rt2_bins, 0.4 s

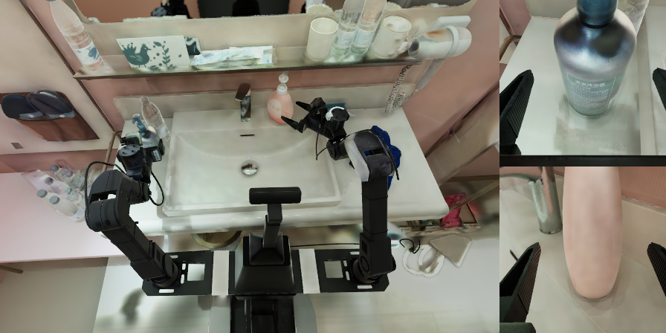R 526 -114 134, 62 78 -2, 78 -62 -1, 88. L 397 411 117, 92 19 -34, 20 -98 0, 97. Camera -152 41 879, 51 1 -86, -1 -100 -1

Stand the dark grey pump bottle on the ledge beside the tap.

0 112 106 134 128 128 128 33 158 134 121 128 128 128 19
